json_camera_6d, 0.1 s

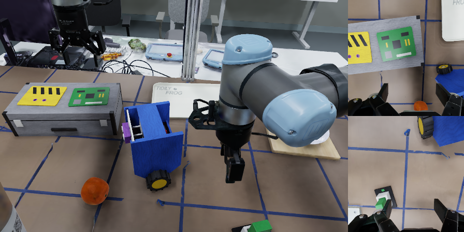R 134 128 569, 5 76 64, 1 -65 76, 80. L -278 -156 693, -4 76 65, 100 7 -2, 88. Camera 642, 4 -76 -65
{"right": {"position": [0.134, 0.128, 0.569], "rotation": [-0.999, 0.030, 0.037, 0.009, -0.646, 0.764], "gripper": 0.080}, "left": {"position": [-0.278, -0.156, 0.693], "rotation": [0.065, -0.647, 0.760, 0.997, 0.074, -0.022], "gripper": 0.088}}

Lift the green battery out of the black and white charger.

{"right": {"position": [0.166, 0.172, 0.562], "rotation": [-0.908, -0.199, 0.369, 0.416, -0.546, 0.727], "gripper": 0.080}, "left": {"position": [-0.278, -0.156, 0.693], "rotation": [0.065, -0.647, 0.760, 0.997, 0.074, -0.022], "gripper": 0.088}}
